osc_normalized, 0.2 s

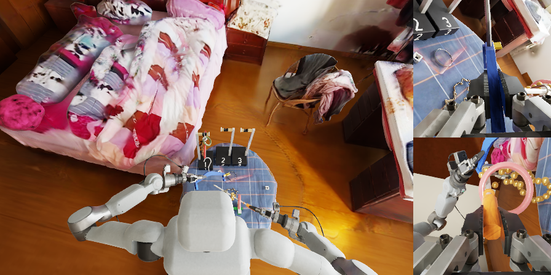R 211 -229 245, 38 93 -5, 18 -12 -98, 17. L 383 27 249, 25 -88 -40, -50 -47 73, 10. Camera -100 -13 1442, 53 2 -84, 2 -100 -1

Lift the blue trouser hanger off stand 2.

[-0.057, 0.075, 0.017, -0.039, -0.020, 0.060, 1.00, -0.068, -0.010, -0.005, -0.087, 0.106, -0.179, 1.00]
